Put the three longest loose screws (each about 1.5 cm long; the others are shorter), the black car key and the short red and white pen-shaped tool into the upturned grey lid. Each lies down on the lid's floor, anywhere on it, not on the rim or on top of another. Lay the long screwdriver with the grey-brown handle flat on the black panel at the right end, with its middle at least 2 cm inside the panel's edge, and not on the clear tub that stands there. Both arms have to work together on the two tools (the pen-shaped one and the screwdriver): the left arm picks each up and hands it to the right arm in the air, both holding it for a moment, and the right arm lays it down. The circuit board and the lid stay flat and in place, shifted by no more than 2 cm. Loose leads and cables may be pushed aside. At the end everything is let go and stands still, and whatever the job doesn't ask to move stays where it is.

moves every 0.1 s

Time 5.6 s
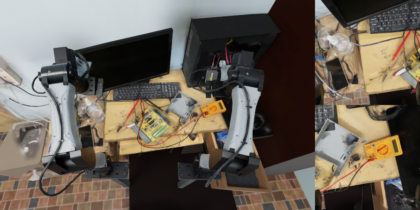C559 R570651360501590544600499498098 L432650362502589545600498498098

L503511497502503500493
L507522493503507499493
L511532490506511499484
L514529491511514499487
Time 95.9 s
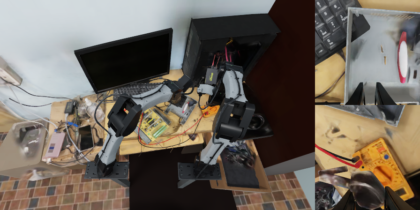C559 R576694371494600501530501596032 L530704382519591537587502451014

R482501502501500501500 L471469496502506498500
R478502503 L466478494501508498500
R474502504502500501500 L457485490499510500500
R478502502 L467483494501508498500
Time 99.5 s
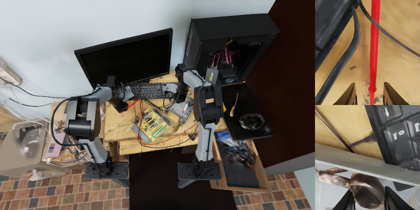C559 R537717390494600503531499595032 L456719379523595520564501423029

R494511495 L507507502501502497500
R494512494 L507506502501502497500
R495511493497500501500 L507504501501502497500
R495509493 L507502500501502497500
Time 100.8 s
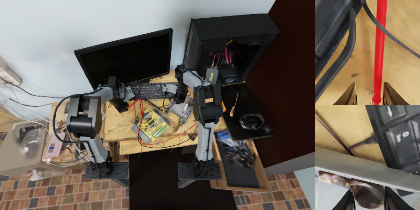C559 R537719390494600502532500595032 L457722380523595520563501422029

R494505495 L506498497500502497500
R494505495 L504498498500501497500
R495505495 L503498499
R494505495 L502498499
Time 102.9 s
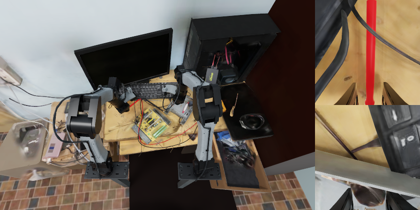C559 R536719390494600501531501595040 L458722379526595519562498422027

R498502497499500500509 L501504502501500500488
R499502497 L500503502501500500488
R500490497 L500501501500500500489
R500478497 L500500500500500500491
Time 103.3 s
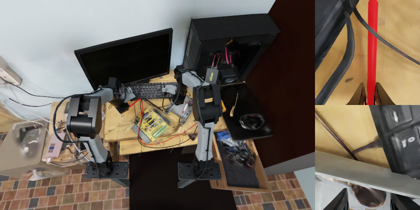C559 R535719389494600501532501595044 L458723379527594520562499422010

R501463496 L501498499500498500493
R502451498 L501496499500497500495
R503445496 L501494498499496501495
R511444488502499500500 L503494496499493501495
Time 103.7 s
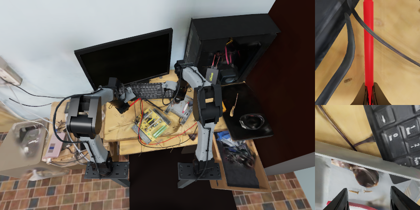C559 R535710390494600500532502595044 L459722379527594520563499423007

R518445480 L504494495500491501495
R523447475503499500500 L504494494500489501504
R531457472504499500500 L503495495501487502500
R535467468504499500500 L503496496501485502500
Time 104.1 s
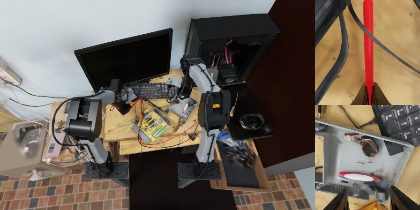C559 R541696384494600504533498595044 L461722376525594521570497428007

R537475465504498500500 L503496496501484502500
R526481476503498500500 L501496499501487502500
R526483480504497500500 L500496501502488502500
R529485480503497500500 L500496501502487502500
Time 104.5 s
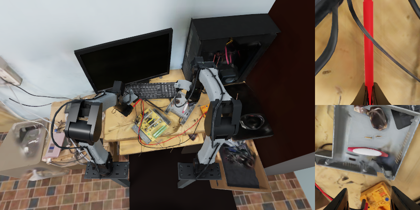C559 R550692376494600506533496594044 L463722374522595523577497436007

R537486475503497500500 L501496499502486502500
R528485482503497500500 L500495501503489502500
R526487482503496500500 L499496502503490502500
R525490483502496500500 L498497503503491502500
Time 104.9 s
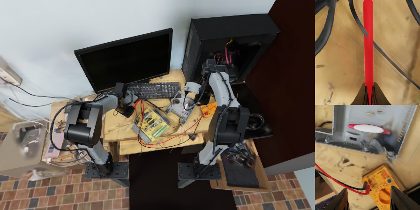C559 R560690371494600508534495594044 L464722372520595524582497443007

R527492481501496500500 L498497503502492502500
R527491483501497500500 L498496504503493502500
R518491485501496500500 L498496504503494502500
R513492486501496500500 L498497504503495502500
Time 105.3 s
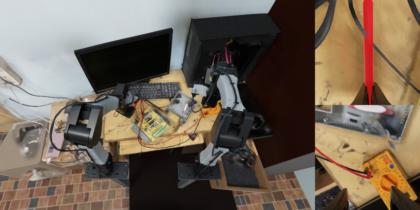C559 R567690368494600508534495594044 L464722372519595525585497447007

R511492487501496500500 L498499504503496502500
R510492488501497500500 L497499505503496502500
R510492488501497500500 L497499505503497502500
R508493488 L497500504502497503500
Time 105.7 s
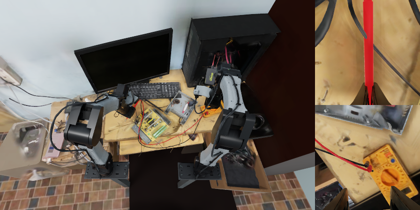C559 R571689366494600508533495594044 L464723372519595526586497449007

R508493488 L497501504502497503500
R508492488 L497502504502497503500
R506492490 L497502504502497502500
R504493491 L497502504502498502500
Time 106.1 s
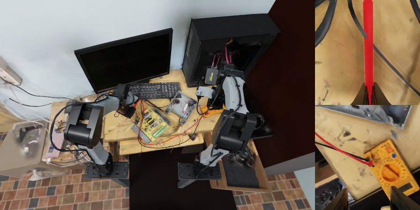C559 R573689365494600508532495595044 L464723372518595526586498449007

R501493492 L498502504502498502500
R501493492 L498502504502498502500
R501493492 L498502504502498502500
R501493492 L497502504502498502500
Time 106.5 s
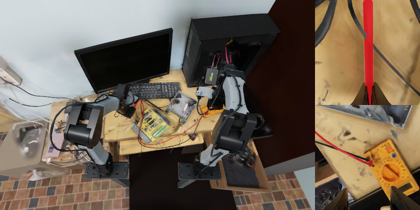C559 R573689365494600508531495595044 L464723372518595526586498449007

R501493492 L498501504502498502500
R500493492 L498501504502498502500
R500494494 L498501504
R500497496 L498501503
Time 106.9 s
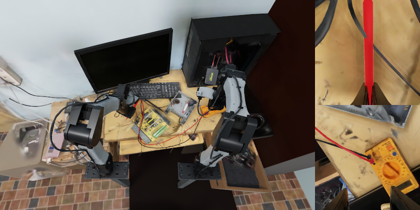C559 R573687363494599509531494595044 L464723372517595526586499449007

R500499498 L498501504
L498501504
L498501503
L498501504
L498501502502498501518
L499500501501498501518
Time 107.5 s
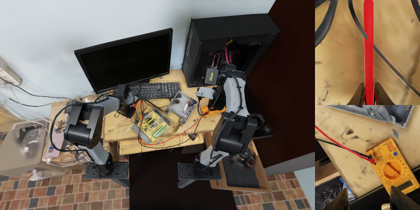C559 R573687363494599508531494595044 L464723372517595527586499450017

L499500501501499501512
L499498502
L498488502
L498479502
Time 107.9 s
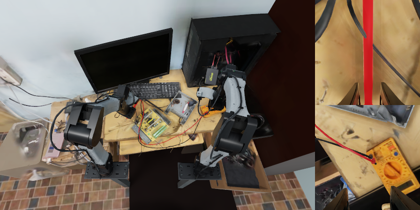C559 R573688363494599508531494595044 L464723371517595527587499450023

L495474503498500503500
L491472506497502504500
L484479507492505508500
L478489502486507511500
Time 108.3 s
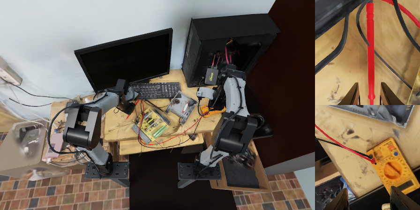C559 R573687363494599508531494595044 L464715375516595525585500448023

L471498500481509513500
L469505495478510514500
L475505490482508512500
L479505490484508511500
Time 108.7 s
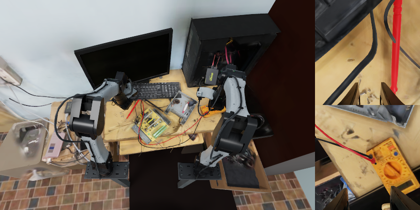C559 R573687363494599508531494595044 L458716377507599511581501442023

L481505491485507510500
L484504495488505508500
L486507496492503506500
L488507496496502504500
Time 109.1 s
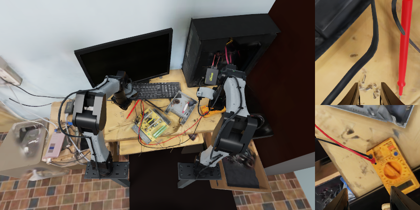C559 R573687363494599508531494595044 L456717377502600504578500438023

L490508498498501503500
L490511499498501503500
L491513498498500503500
L492514500499500502500
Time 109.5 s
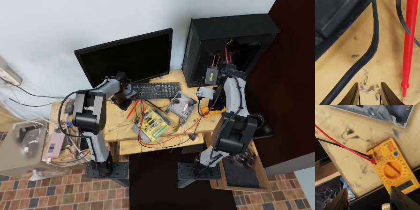C559 R573687363494599508531494595044 L455719377502600504578501437023

L492512499
L492509499
L493506499498500502500
L493506498497500502500
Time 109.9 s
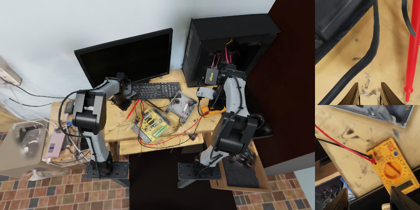C559 R573687363494599508531494595044 L455720378502600505578502437023

L493506497497500502500
L493506497497500502500
L493506497497500502500
L493506497497500502500
L493506497497500502500
L494505497497500502500
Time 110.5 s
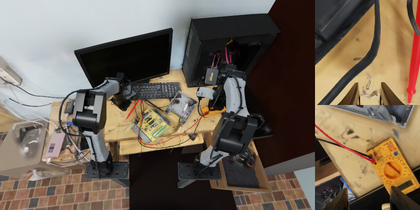C559 R573687363494599508531494595044 L454721378502600504578501437023

L495503497
L497500498
L498499499
L498499499
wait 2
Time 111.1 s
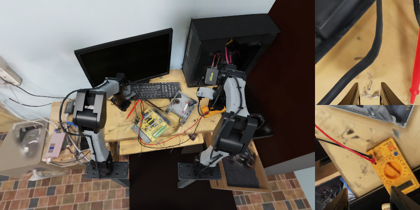C559 R573687363494599508531494595044 L453721377501600504578501437023

hold
hold
hold
hold
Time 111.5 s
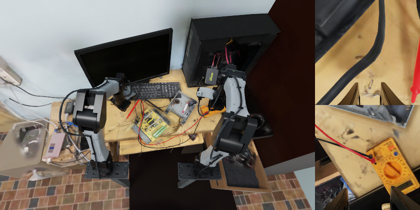C559 R573687363494599508531494595044 L453721377501600503578502437023

hold
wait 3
L499501502501500501500
L498503502500500502500
L498505501
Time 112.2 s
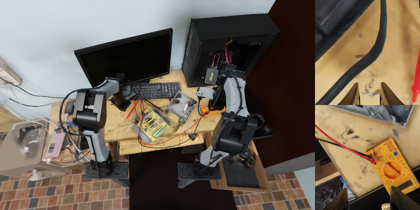C559 R573687363494599508531494595044 L453722377499600503578502437023

L499507500499500501500
L500507500499500501500
L500507500499500501500
L500508499498500500500
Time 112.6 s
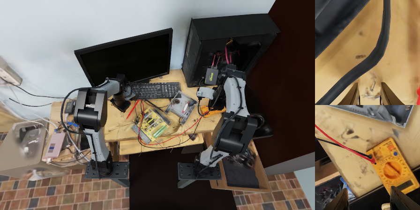C559 R573687363494599508531494595044 L452724377498600500578502437023

L501507499
L501507499498500500500
L502507499
L501509498498500500500
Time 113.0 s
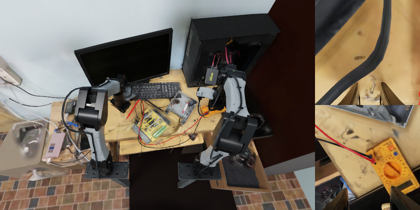C559 R573687363494599508531494595044 L452725376497600499578501437023

L501511497
L500500500500500500500
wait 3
L500501501
L500502501
L500502501500500500494
L500502501500500500494
L500502501501500500488
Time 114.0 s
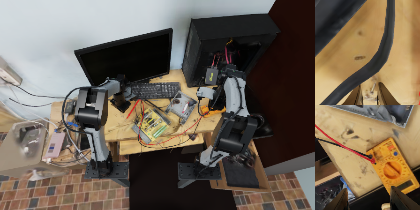C559 R573687363494599508531494595044 L452725376497600499578501437016

L500502501501500500490
L500502501501500500492
L501502500500500500495
L501502500
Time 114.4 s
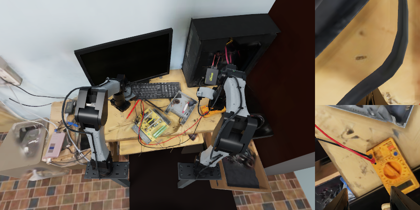C559 R573687363494599508531494595044 L451725376497600499578502437003

L501502500
L501502500
L501502500
L501495500500500500504
L501487500
L502477499
L503468498
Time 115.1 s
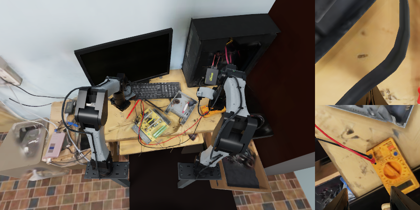C559 R573687363494599508531494595044 L452722377497600498578501437003

L504465496
L504463495
L504470495
L503479495
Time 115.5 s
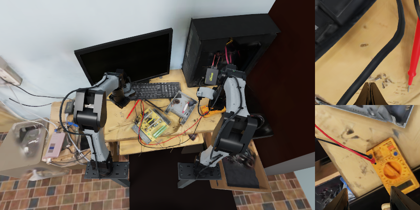C559 R573687363494599508531494595044 L452716377497600498578501437003

L503486494
L503488496
L503488497
L503488498
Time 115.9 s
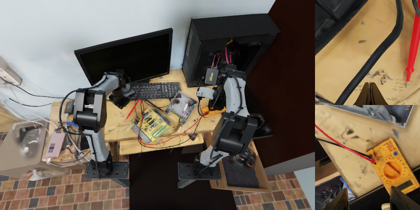C559 R573687363494599508531494595044 L451715376497600496578500437003

L503488499
L503488499
L503488499503500499500
L503488499503500499500
L504488499503500499500
L504488499503500499500
L504488499503500499500
L504489499503500499500
L504488499503500499500
L504488499503500499500
L504488499503500499500
L504488499503500499500
L504488499503500499500
L503490499
L503495498
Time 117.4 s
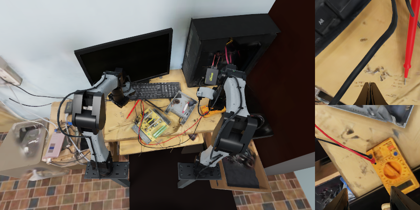C559 R573687363494599508531494595044 L452712377497600500578502437003

L503500497
L503502498
L503502498
L502502498
L502502498
L508490498500500499500
L514479497501500498500
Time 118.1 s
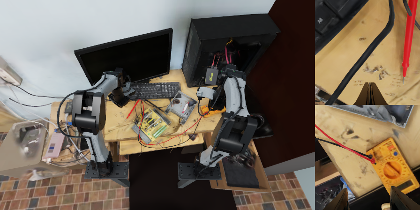C559 R573687363494599508531494595044 L452711376497600499578502437003

L528463499504500496500
L540452502506500494500
L547460503506499493500
L548475502504498493500
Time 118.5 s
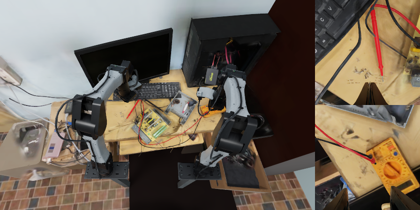C559 R573687363494599508531494595044 L464698378502600508576504435003

L545489500502497494500
L531496500501497496500
L532500505502497496500
L536503509503497496500
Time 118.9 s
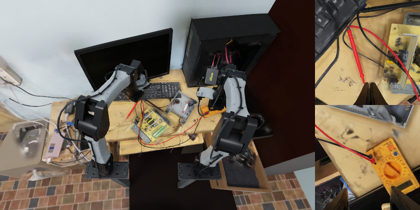C559 R573687363494599508531494595044 L475695376505599510577502436003

L544505512504497495500
L537508512503498496500
L537511513503497495500
L538511515504497495500
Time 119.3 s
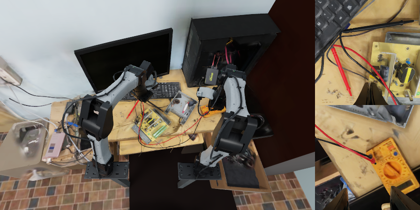C559 R573687363494599508531494595044 L486695377509599513577502436003

L545509517505497495500
L538509515504498496500
L539509515504498496500
L539510516504498496500
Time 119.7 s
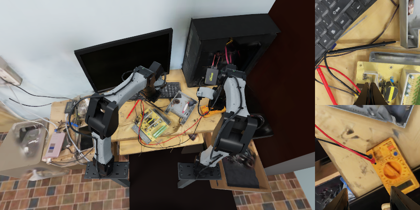C559 R573687363494599508531494595044 L498695378513598517577501436003

L545510518506498495500
L537510515505498496500
L538510514505498497500
L540509517505497496500
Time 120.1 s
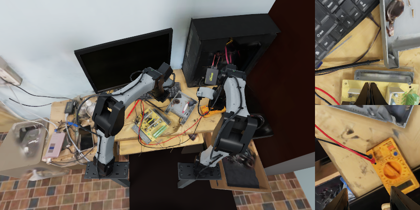C559 R573687363494599508531494595044 L510696380517596520577500436003

L546510519506497496500
L537511515505498497500
L537512514505498497500
L538512516506498497500
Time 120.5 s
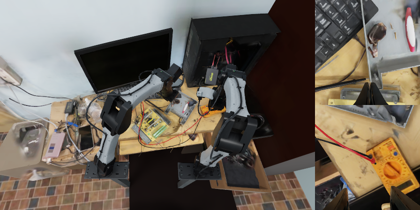C559 R573687363494599508531494595044 L521696382520595524577500436003

L546513519507498496500
L537513516506498497500
L535520516505498497500
L534526519504498498500
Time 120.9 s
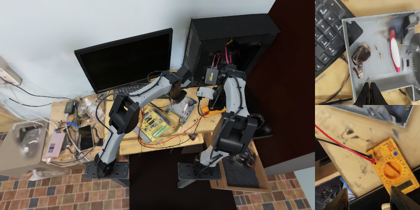C559 R573687363494599508531494595044 L533698384524593528577500436003

L540531523505498497500
L531528519504498498500
L524532515503498499500
L518530515
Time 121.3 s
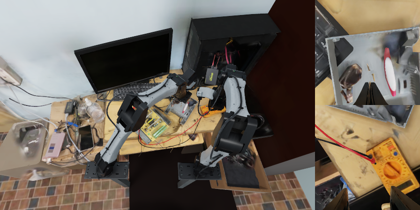C559 R573687363494599508531494595044 L540705387524592530577500437003

L517531519503498499500
L515532517
L513529514
L511525512
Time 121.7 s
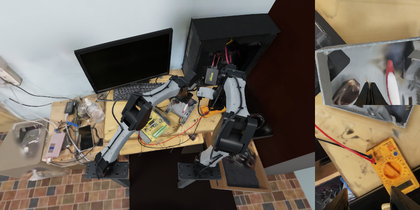C559 R573687363494599508531494595044 L543711389524592530578500437003

L510522511
L509521510
L508522509
L507524508
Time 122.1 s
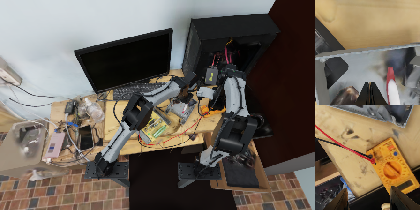C559 R573687363494599508531494595044 L544713391525592531578500437003

L506526507
L505526506
L503525504
L503523503
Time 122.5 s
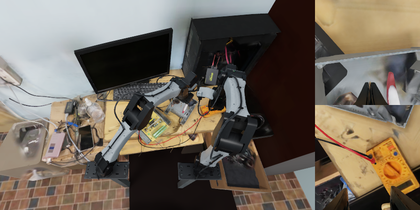C559 R573687363494599508531494595044 L545714392526591532578499437003

L502523503
L502522503
L502522503
L502523502
L502522502
L501523502
L501523502
L502522502
L502522502
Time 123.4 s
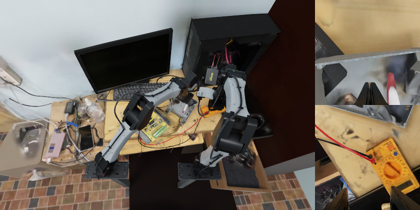C559 R573687363494599508531494595044 L545714392526591532578499437003

L502522502
L501522502
L502522502
L502522502
L502522502
L502522502
L501522502
L501520502
L500513501
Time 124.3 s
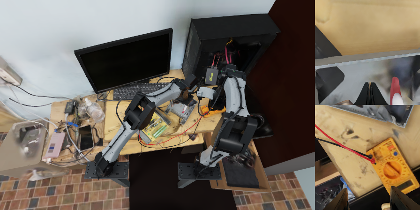C559 R573687363494599508531494595044 L545719392525592531578500438003

L501505501
L501502502
L501503501
L501503501
L501503501
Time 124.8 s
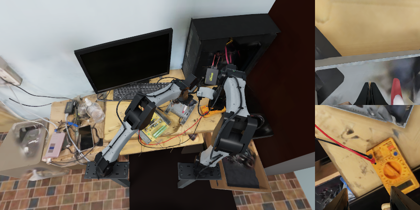C559 R573687363494599508531494595044 L546719392525592532578500438003

L501503501500500500514
L501503501500500500512
L501503501500500500507
L501503501
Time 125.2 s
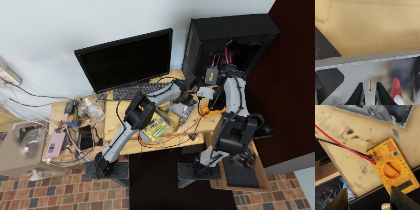C559 R573687363494599508531494595044 L546719392525592532578500438015

L501503501
L501503501
L501502501
hold
L499490498501500499500
L497480496502500499500
L492463491503500498500
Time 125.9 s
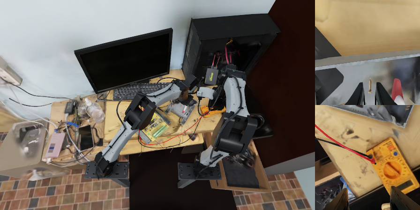C559 R573687363494599508531494595044 L545719392524592532578501438014

L488446486505500497500
L481430480506500495500
L478420478508500494500
L476432476506500495500
